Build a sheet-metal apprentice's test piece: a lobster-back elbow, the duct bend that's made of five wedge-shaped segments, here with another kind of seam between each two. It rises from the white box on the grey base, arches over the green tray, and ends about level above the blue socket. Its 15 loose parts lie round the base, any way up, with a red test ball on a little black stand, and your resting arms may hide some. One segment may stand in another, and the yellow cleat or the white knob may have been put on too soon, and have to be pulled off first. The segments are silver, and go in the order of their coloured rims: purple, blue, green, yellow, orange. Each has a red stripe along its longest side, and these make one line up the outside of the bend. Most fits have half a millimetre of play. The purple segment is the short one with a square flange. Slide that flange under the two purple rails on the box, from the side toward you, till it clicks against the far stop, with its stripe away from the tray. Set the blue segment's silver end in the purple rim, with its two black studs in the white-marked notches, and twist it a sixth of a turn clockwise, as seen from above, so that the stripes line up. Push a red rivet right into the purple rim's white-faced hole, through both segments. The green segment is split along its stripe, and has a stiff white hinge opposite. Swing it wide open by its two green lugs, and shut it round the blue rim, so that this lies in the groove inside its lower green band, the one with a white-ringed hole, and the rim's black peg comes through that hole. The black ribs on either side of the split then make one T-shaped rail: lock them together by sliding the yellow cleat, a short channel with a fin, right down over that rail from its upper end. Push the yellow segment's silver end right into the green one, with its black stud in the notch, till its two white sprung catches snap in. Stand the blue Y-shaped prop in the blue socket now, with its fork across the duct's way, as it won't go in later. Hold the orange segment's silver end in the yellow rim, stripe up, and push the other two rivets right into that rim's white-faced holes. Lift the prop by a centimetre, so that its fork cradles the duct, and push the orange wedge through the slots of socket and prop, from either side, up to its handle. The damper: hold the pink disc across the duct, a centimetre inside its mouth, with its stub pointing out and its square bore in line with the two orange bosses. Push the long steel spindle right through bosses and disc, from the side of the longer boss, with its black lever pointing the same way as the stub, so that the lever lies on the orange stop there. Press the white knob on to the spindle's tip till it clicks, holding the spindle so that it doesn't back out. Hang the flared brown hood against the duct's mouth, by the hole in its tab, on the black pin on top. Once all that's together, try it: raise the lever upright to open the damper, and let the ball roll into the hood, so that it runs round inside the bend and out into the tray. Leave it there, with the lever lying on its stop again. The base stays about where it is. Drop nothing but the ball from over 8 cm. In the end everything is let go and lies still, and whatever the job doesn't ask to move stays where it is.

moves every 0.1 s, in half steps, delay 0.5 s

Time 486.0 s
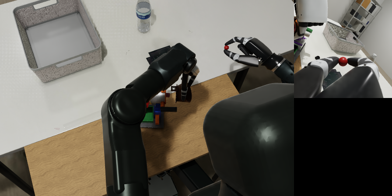C561 R567713412403512520511447584012e629740335 L532729379509590457534538586069e487665330

L487504501
L489504500
L489504500
L488504502501498498490
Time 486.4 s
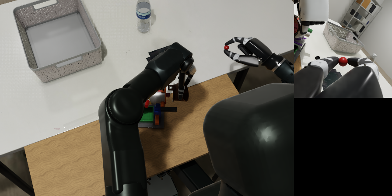C561 R567713412403512520511447584012e629740335 L530729380509590458533537587069e485665330

L486504503
L490504503
L496502500
hold
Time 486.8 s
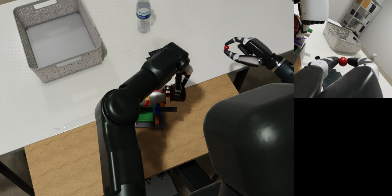C561 R567713412403512520511447584012e629740335 L527729380509590457533538586069e483665330

hold
L504502502
L504502502
hold
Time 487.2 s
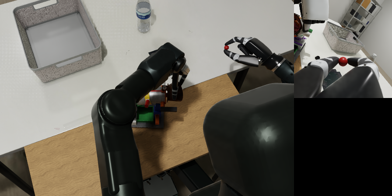C561 R567713412403512520511447584012e629740335 L525729380510590457532538587069e481665330

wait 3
L498502499498500499490
L498504499496500498490
L498508499
L500512500
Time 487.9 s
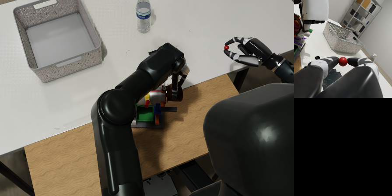C561 R567713412403512520511447584012e629740335 L525729380510590457533537587069e481665330

L501512498
L501510498
L500510500
L502510501
L502508501
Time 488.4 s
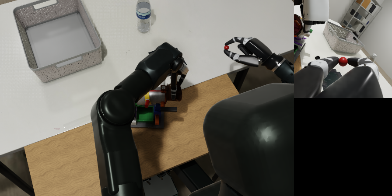C561 R567713412403512520511447584012e629740335 L525730380511590457533538587069e481666330

hold
hold
hold
hold
